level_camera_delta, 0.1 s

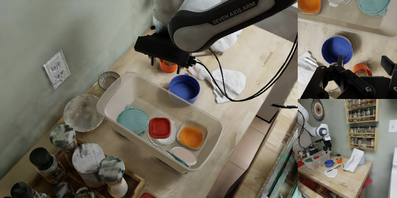R 55 714 555, -1 100 -2, -91 0 40, 80. Camera 869, 0 85 52, 100 0 0

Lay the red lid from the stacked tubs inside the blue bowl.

R499498456502487500505
